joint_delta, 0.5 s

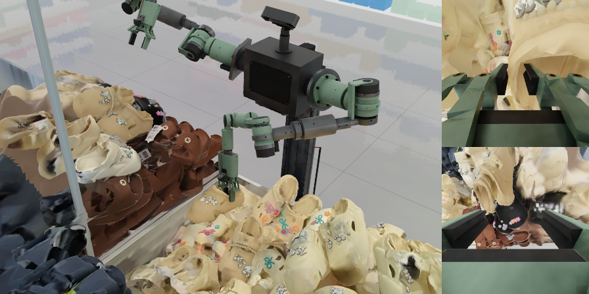R joints 66 4 13 -118 119 124 64, 284 -520 1427, 55 4 -84, -3 -100 -6, 75. L joints -3 111 20 -85 -85 78 -117, 289 8 904, 22 23 -95, -7 -97 -25, 25. Camera 1489 1050 2248, -61 -55 -56, -67 74 0

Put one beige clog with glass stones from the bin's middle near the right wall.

L525499490507522517502475
